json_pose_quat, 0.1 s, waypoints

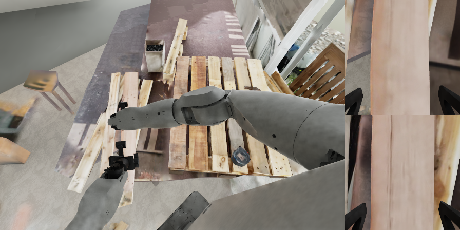R 690 -116 54, 38 -28 -88, -60 -80 0, 88. L 525 10 50, 46 -34 -82, -60 -80 -1, 90. Base. Head -42 60. Camera 185 5 913, 37 -34 -87, -68 -74 0
{"right": {"position": [0.690, -0.116, 0.054], "rotation": [0.076, 0.919, -0.310, 0.231], "gripper": 0.088}, "left": {"position": [0.525, 0.010, 0.050], "rotation": [0.091, 0.905, -0.304, 0.284], "gripper": 0.090}, "base": [0.000, 0.000, 0.000], "head": [-0.738, 1.052]}

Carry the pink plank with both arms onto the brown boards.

{"right": {"position": [0.689, -0.116, 0.047], "rotation": [0.073, 0.921, -0.307, 0.230], "gripper": 0.090}, "left": {"position": [0.525, 0.009, 0.044], "rotation": [0.089, 0.903, -0.303, 0.290], "gripper": 0.089}, "base": [0.000, 0.000, -0.001]}
